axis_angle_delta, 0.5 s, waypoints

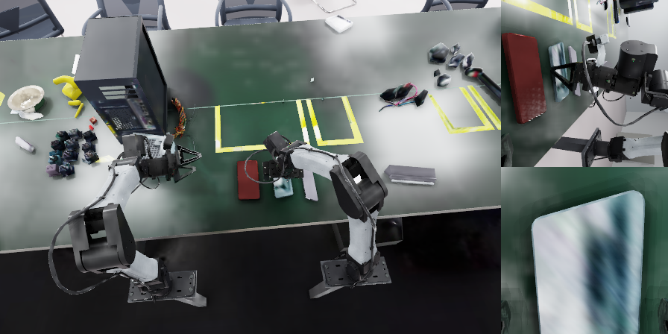R 367 -112 27, 27 1 -96, -1 -100 -1, 97. L 338 187 196, 26 -91 -33, -8 -36 93, 98. Camera -127 23 946, 50 -2 -86, -7 -100 -2

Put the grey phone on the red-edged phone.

right position: -0.2 -0.2 -1.0; rotation: -0.54 0.84 0.09 1.2; gripper: 9.8
left position: 0.0 0.0 0.0; rotation: -0.79 -0.31 -0.53 0.1; gripper: 9.8
